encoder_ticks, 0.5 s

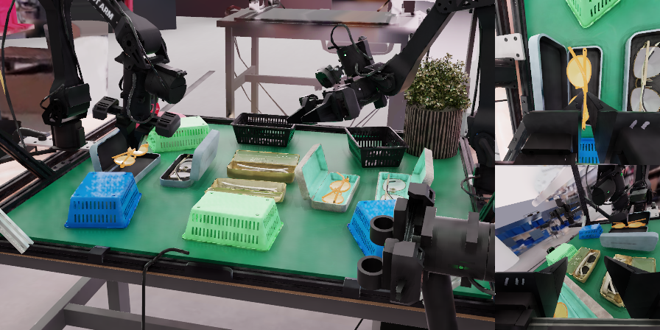R joints -21 96 36 32 -62 -6, -13 -76 140, -67 71 -22, 74 60 -31, 58. L joints -16 89 49 -64 -9 -106, -33 276 61, 20 18 -96, 1 -98 -18, 4. Camera -1178 -266 485, 91 23 -35, 25 -97 0
1808,3139,2455,2418,1346,1984,58,1864,3057,2605,1322,1950,842,4

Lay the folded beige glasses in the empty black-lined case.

1808,3139,2455,2417,1346,1984,60,1864,3087,2584,1379,1948,841,0
